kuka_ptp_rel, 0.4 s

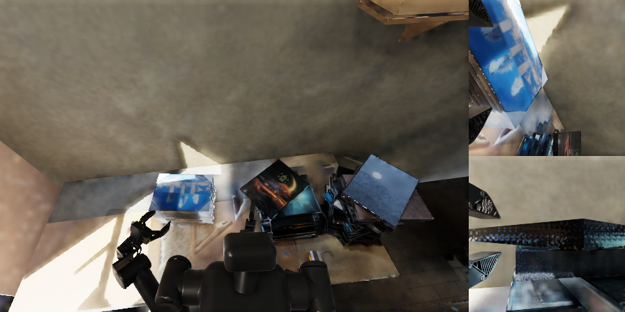R joints -7 -6 62 -89 -107 -70 14, 479 -63 237, 99 -14 0, 0 0 -100, 44. L joints 16 4 55 -129 -3 24 -80, 347 417 334, 84 -40 -37, -48 -86 -15, 96. Camera -91 25 1397, 63 2 -78, 3 -100 -1

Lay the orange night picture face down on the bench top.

R: PTP_REL {A1 -3.85, A2 -0.30, A3 0.53, A4 1.88, A5 -4.53, A6 0.04, A7 0.92}
R: GRIP(42.3)
L: PTP_REL {A1 5.12, A2 -0.74, A3 1.00, A4 3.63, A5 9.71, A6 -13.87, A7 2.90}
L: GRIP(89.4)
